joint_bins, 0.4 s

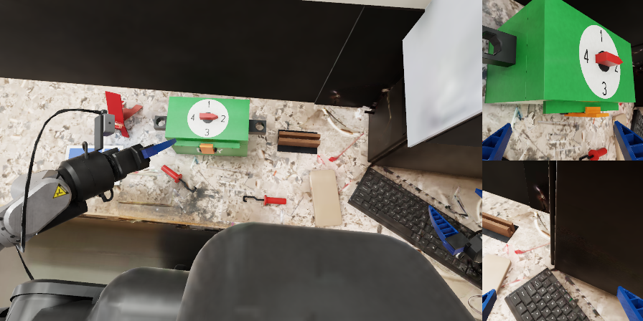R joints 47 -38 -48 -125 75 -59 33, 242 -414 268, 74 32 -59, 41 -91 2, 102. L joints 16 74 -12 -120 -82 -20 -103, 340 230 174, 57 -58 -58, 4 -69 72, 88. Camera 125 17 914, 26 2 -97, 8 -100 0

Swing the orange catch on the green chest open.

128 128 128 128 128 128 128 255 137 107 125 127 141 145 113 143
